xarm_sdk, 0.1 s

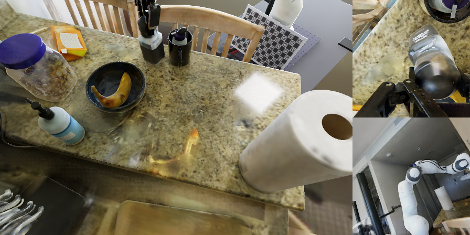R 603 -166 154, 11 -2 -99, 26 96 1, 56. Camera 871 272 545, -30 -34 -89, -75 66 0
arm.set_servo_cartesian([602.9, -165.7, 154.4, 179.3, 6.4, 164.6])
arm.set_gripper_position(542)

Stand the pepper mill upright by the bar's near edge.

arm.set_servo_cartesian([605.4, -171.4, 147.3, 180.0, 8.1, 165.1])
arm.set_gripper_position(162)
